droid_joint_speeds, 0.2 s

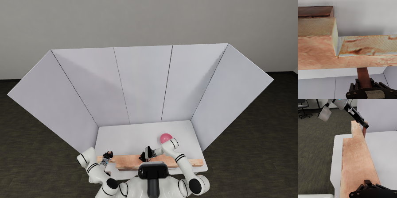R joints 99 110 128 -70 -76 48 -163, 281 93 157, 1 72 -70, 100 -2 0, 0. L joints -53 -64 -138 104 42 -70 10, 338 383 184, 74 -2 -67, 2 100 0, 30. Camera -77 34 1421, 66 -4 -75, -5 -100 1

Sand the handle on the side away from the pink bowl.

[0.00, 0.00, 0.00, 0.00, 0.00, 0.00, 0.00, 1.00, -0.03, -0.06, -0.05, 0.11, -0.12, -0.07, 0.13, 1.00]
